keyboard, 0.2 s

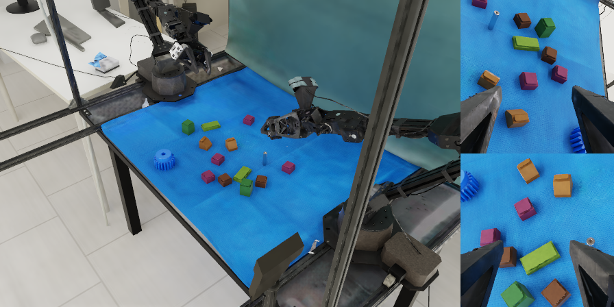R 113 694 937, -59 53 61, 80 29 52, 52. L -90 657 1202, 50 38 -78, -63 -45 -63, 53. Camera 891, 0 64 77, 100 0 0

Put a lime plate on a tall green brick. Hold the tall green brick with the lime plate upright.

R> a9 f17 w2 k7 e2 l1 L> a5 f9 s3 i1 q1 j6 x1
